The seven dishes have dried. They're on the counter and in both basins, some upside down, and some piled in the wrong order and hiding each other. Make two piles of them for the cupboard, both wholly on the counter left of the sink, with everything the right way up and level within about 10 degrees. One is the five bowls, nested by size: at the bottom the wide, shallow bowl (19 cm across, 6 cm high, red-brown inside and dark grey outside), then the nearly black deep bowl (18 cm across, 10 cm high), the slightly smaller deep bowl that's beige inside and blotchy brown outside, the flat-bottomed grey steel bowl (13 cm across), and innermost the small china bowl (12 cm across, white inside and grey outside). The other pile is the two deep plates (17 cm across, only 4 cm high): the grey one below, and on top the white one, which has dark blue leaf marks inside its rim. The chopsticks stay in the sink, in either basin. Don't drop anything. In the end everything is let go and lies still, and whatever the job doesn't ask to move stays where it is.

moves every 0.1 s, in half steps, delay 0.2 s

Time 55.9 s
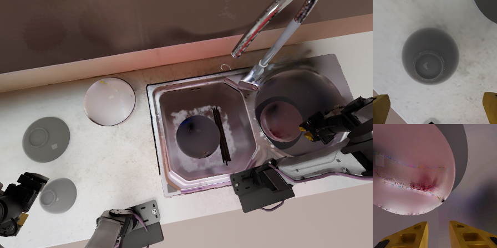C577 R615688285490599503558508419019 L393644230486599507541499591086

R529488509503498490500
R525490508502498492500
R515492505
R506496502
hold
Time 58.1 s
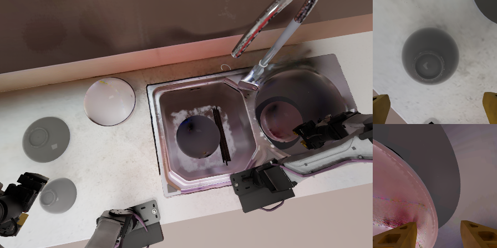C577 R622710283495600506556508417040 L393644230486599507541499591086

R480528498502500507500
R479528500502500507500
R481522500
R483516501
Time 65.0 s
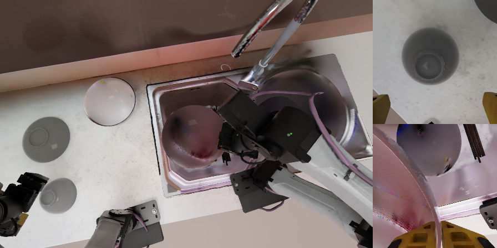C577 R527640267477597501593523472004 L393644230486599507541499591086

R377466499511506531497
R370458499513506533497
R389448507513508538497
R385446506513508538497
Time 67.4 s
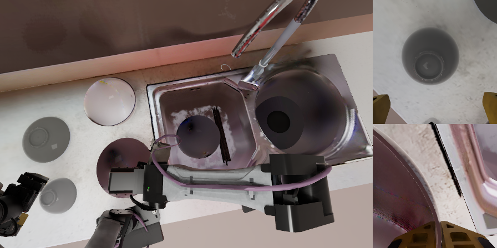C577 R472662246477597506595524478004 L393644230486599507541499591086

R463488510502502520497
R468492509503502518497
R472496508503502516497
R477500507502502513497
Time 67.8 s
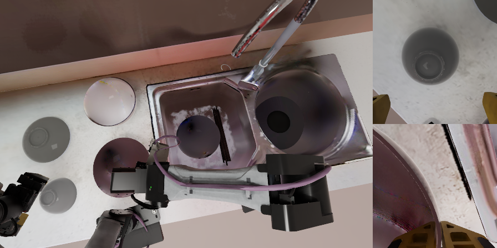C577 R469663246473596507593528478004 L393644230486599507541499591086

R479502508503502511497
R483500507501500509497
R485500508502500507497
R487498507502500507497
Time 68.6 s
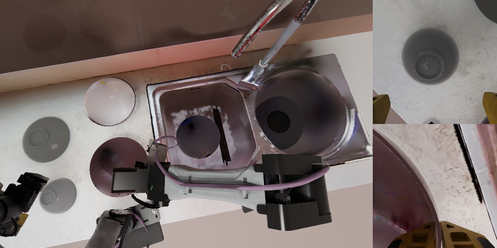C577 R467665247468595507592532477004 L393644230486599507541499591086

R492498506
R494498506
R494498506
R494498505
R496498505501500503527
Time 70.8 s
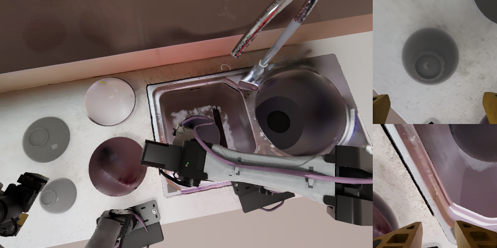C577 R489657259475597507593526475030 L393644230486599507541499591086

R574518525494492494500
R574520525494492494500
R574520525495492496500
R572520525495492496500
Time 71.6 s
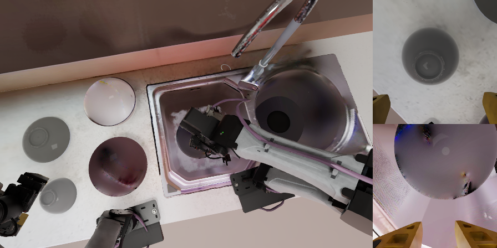C577 R514665272483599504595517473030 L393644230486599507541500591086

R534508504497490501500
R530506505497492501500
R530508503497494501500
R526506504497494503500
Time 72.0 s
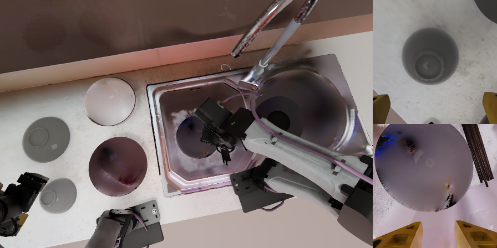C577 R522668275486599504596514474030 L393644230486599507541500591086

R518504502499494504500
R515502500499494504500
R511500499499496504500
R510500501
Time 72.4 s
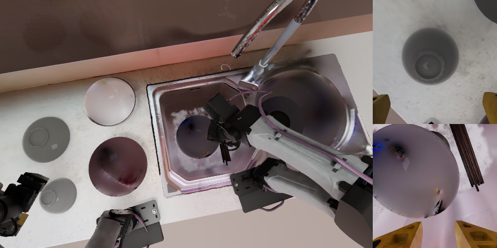C577 R528670277488599502596512475030 L393644230486599507541500591086

R510500501
R508500500
hold
R497496495498498506500
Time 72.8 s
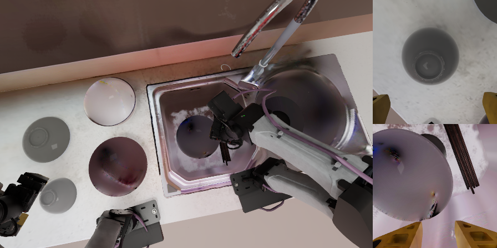C577 R530671278489599502596511475030 L393644230486599507541500591086

R495496494498498506500
R494496494
R493496496500500506500
R494496494500500506500
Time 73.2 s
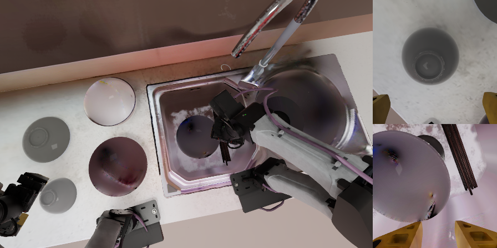C577 R531671279489599502597511476030 L393644230486599507541500591086

R495496494
R497498497
hold
hold
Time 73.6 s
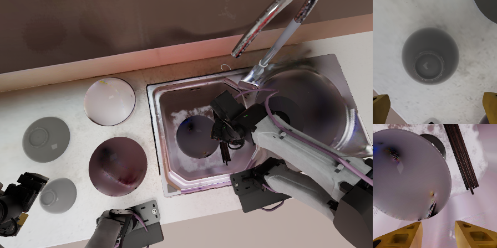C577 R531671278488599502596512476030 L393644230486599507541500591086

hold
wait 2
R506506506499488497510
R511512512499476497510
R517526518499462497505
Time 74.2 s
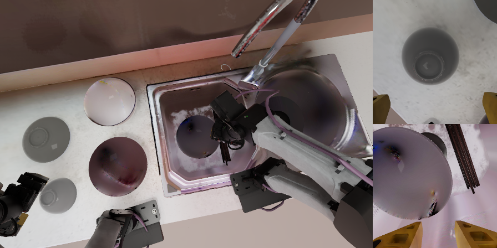C577 R531671278487599502596513477032 L393644230486599507541500591086

R518536522498452499500
R509556526499450502500
R502570528503452503500
R494570527505458506500
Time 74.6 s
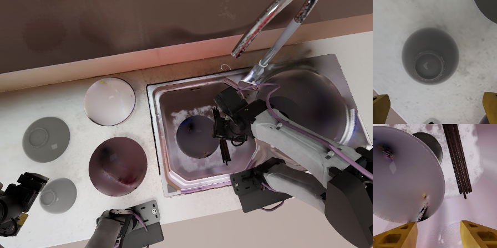C577 R534675280489599498599511489039 L393644230486599507541500591086

R487562527508470507500
R483552528510480507500
R483544522510488507500
R486538519506492506500
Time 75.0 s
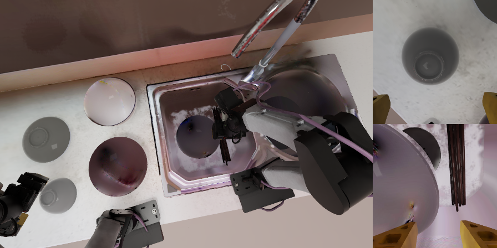C577 R535685282489599493599511505039 L393644230486599507541500591086

R487528515507496504500
R490524512505496504500
R491520508
R494522505
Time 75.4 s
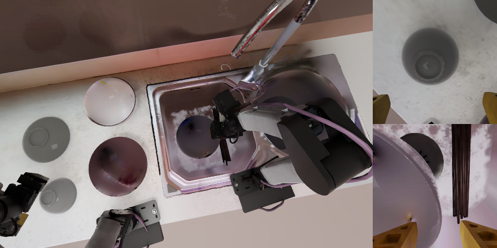C577 R534692283488599496599512509039 L393644230486599507541500591086

R495522503
R495522503
R494520500
R496514501
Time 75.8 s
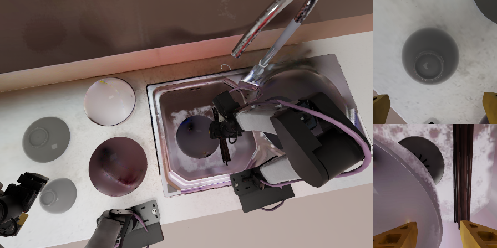C577 R534695284487599497599513509039 L393644230486599507541500591086

R496508501
R496504501
R496504499
R497504497
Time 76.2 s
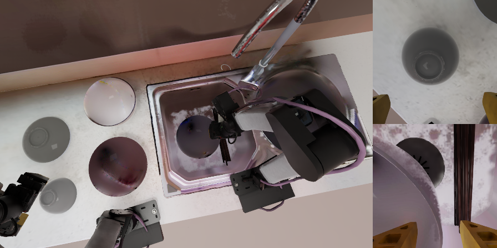C577 R533696285487599498599513509039 L393644230486599507541500591086

R497504497
R497504497
R498502499
hold
hold
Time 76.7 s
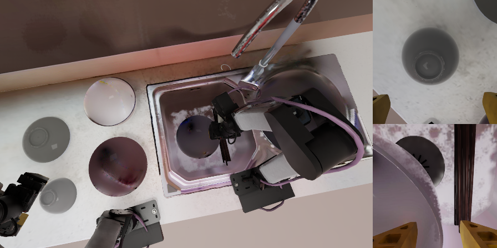C577 R533697284487599497599513510039 L393644230486599507541500591086

hold
hold
hold
R499500502500502500460
R499500502500502500460
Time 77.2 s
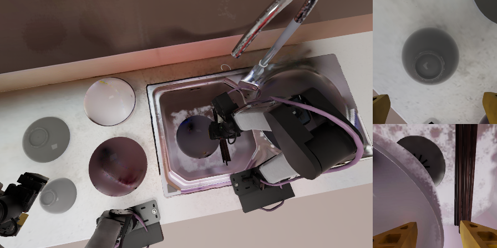C577 R533697284487599497599513511039 L393644230486599507541500591086

R499500502500502500484
hold
hold
hold
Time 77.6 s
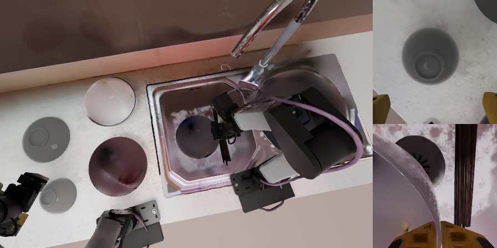C577 R533697284487599497599513511003 L393644230486599507541500591086

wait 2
R497470501
R497440501
R494400498
R484370497503502505498
R474354488503504505498
R471352472497506503498
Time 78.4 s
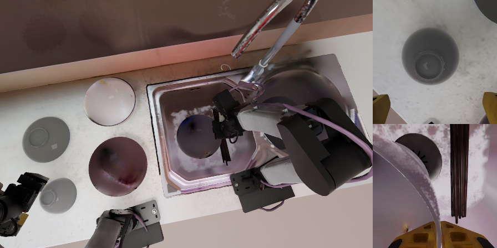C577 R534689284489599497599511510003 L393644230486599507541500591086

R464356455494506500498
R458362447490508499498
R448366446492508500498
R440366452493510502498
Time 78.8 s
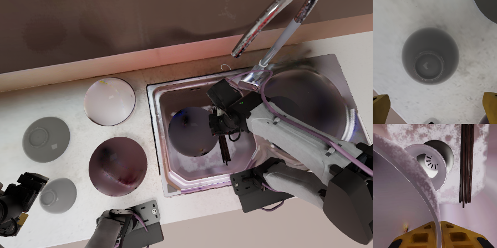C577 R528669284487599501599513511003 L393644230486599507541500591086

R432368456496512505498
R426370460498514506498
R417382457498512506498
R411392457498512506498
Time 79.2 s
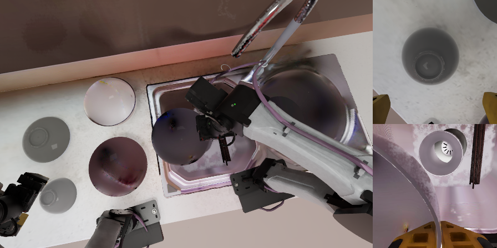C577 R515646276487599498599513511003 L393644230486599507541500591086

R414416459498510506498
R421434465500510506498
R428448469500510506498
R447460481503510505498
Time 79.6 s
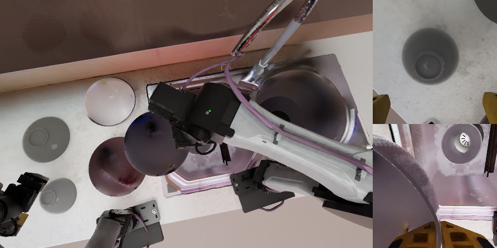C577 R500632269487599497599513511003 L393644230486599507541500591086

R441466482504508508498
R431470479505506510498
R415472471505504512498
R427472479504502514498
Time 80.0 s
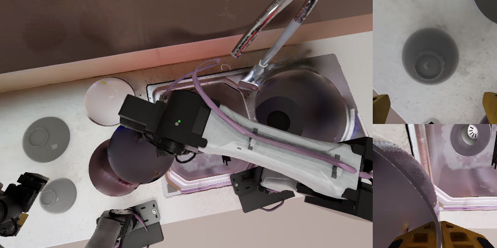C577 R492629264490599496599510509003 L393644230486599507541500591086

R428484482504502514498
R426494481504504514498
R413502475505502512498
R425498479504500514498
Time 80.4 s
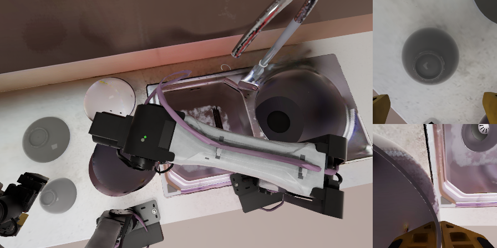C577 R483630260491600496599509510003 L393644230486599507541500591086

R429510486505500516498
R437520493505502516498
R437530493506502514498
R445524495504500514498
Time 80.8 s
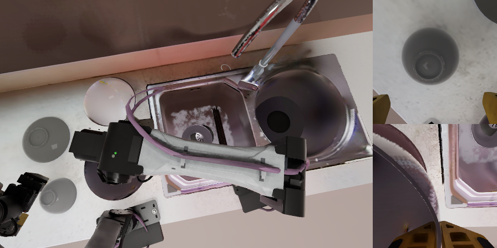C577 R474635255495600495599506511003 L393644230486599507541500591086

R460526500506500514498
R473522506506502514498
R479522506506502514498
R479514506505500516498
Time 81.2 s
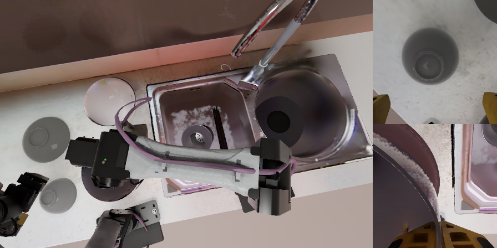C577 R469643253495600495599505511003 L393644230486599507541500591086

R475502507505500518498
R482500505506500514498
R490500505505500512498
R494504505503498509498
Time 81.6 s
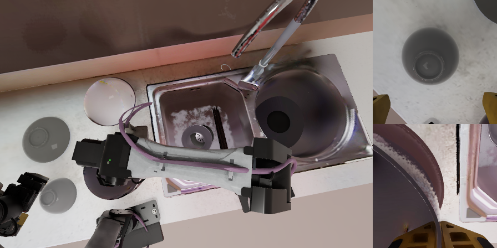C577 R467648253493600496599508510003 L393644230486599507541500591086

R495508503504498508498
R497512503505498506498
R497512503505500506498
R499510504
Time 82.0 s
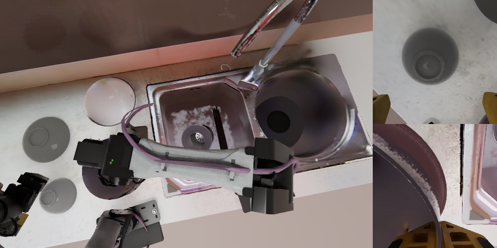C577 R467649253490599496599510510003 L393644230486599507541500591086

R501508504
R503508503
R503508503
R503508503
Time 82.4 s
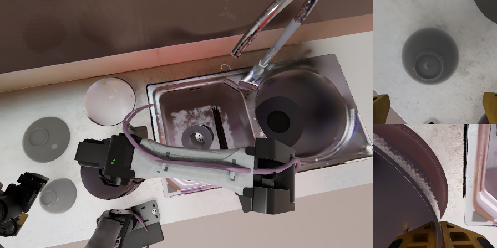C577 R466649253488599496599512510003 L393644230486599507541500591086

R503506503
R505504504
R505504504
R505504504
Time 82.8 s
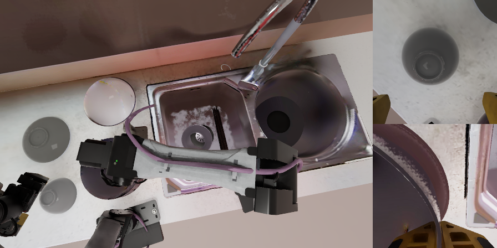C577 R466650253487599496599514510003 L393644230486599507541500591086

R505504504503500497526
R505504504503500497526
R504502501501500496518
hold
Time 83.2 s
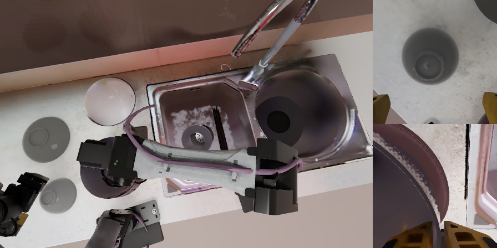C577 R466650254487599498599513510019 L393644230486599507541500591086

hold
hold
R504468501
R506436500
R503418516497508501500
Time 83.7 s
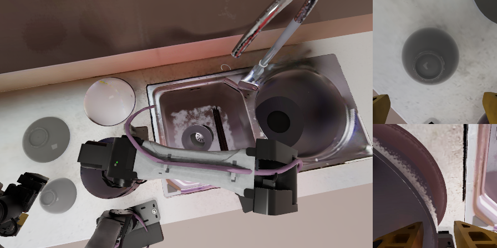C577 R466651254488599498599512510028 L393644230486599507541500591086

R508416530499518497500
R504444554497526495500
R498474573496532492500
R495500578497532491500
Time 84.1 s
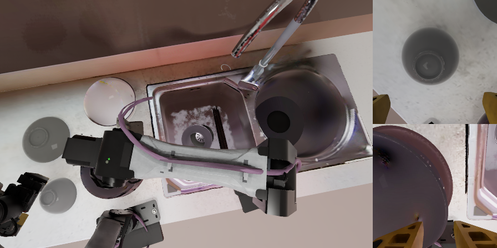C577 R464638256485599499599515507028 L393644230486599507541500591086

R490510579498530493500
R484506579499530497500
R480500578500528500500
R476502583499528502500
